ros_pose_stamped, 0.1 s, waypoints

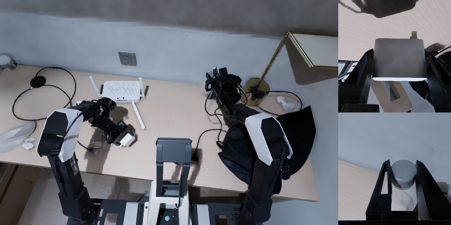R 558 -181 211, 93 25 -26, 26 -97 1, 29. L 285 191 73, -14 -53 -84, 67 -67 32, 55. Camera -40 11 926, 48 -1 -88, 2 -100 2
right_pose: {position: {x: 0.5582, y: -0.1813, z: 0.2110}, orientation: {x: -0.786, y: -0.106, z: -0.605, w: 0.077}}
right_gripper: {position: 0.0292}
left_pose: {position: {x: 0.2850, y: 0.1906, z: 0.0728}, orientation: {x: 0.898, y: 0.332, z: -0.163, w: 0.237}}
left_gripper: {position: 0.0555}

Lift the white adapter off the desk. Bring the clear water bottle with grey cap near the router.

right_pose: {position: {x: 0.5579, y: -0.1795, z: 0.2247}, orientation: {x: -0.778, y: -0.105, z: -0.614, w: 0.081}}
right_gripper: {position: 0.0153}
left_pose: {position: {x: 0.2862, y: 0.1896, z: 0.0798}, orientation: {x: 0.899, y: 0.326, z: -0.153, w: 0.247}}
left_gripper: {position: 0.0398}
